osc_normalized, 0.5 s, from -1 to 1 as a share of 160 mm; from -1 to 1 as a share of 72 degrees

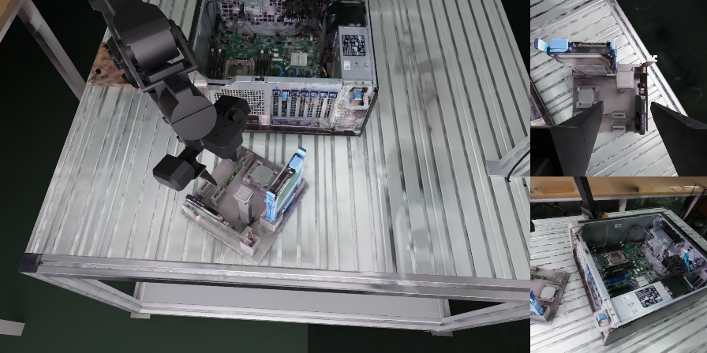R 452 -106 197, 41 5 -91, 14 -99 1, 54. Camera 710 -277 749, -31 34 -89, 74 67 0

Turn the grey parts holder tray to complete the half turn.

[-0.060, 0.020, 0.030, 0.008, 0.007, 0.007, -0.29]
